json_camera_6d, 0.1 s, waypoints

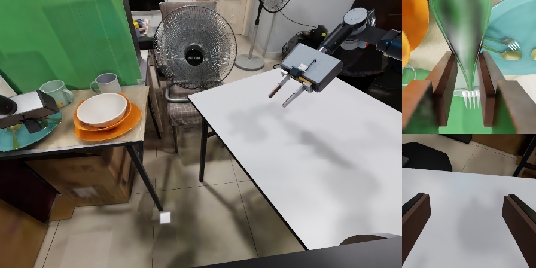R 242 -110 594, -65 73 20, -53 -63 57, 49. L -492 -52 594, -30 6 95, -89 35 -30, 14. Base. Head -7 48. Camera 521, 0 -67 -74
{"right": {"position": [0.242, -0.110, 0.594], "rotation": [-0.542, -0.262, -0.798, -0.534, -0.626, 0.568], "gripper": 0.049}, "left": {"position": [-0.492, -0.052, 0.594], "rotation": [0.354, 0.934, 0.055, -0.886, 0.353, -0.300], "gripper": 0.014}, "base": [0.000, 0.000, 0.000], "head": [-0.120, 0.835]}

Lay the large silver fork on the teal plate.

{"right": {"position": [0.242, -0.109, 0.594], "rotation": [-0.544, -0.267, -0.796, -0.531, -0.625, 0.572], "gripper": 0.050}, "left": {"position": [-0.524, -0.050, 0.591], "rotation": [0.410, 0.910, 0.062, -0.840, 0.404, -0.361], "gripper": 0.000}, "base": [0.000, 0.000, -0.001], "head": [-0.120, 0.834]}
